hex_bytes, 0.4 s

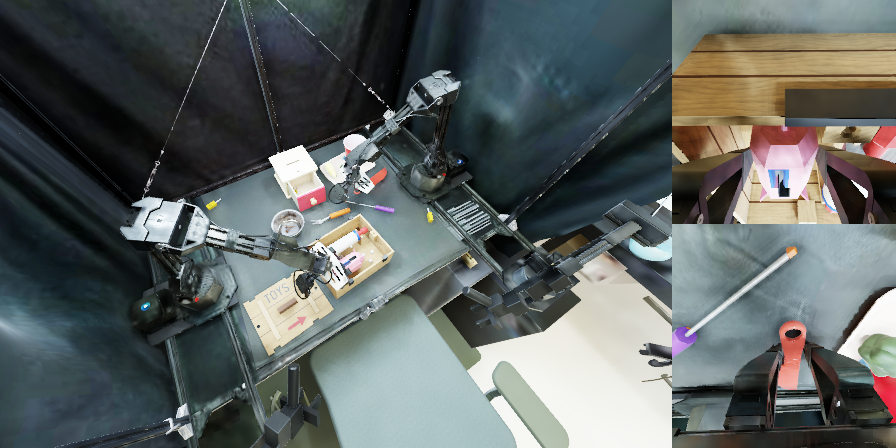R 101 816 678, 22 94 26, -67 -5 74, 22. L 21 771 313, 40 87 28, -57 0 82, 49. Camera 837, 0 85 52, 100 0 0

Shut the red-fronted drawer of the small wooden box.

8007FD8058027F17FE1D47F47FE8028037DF7EF0C8
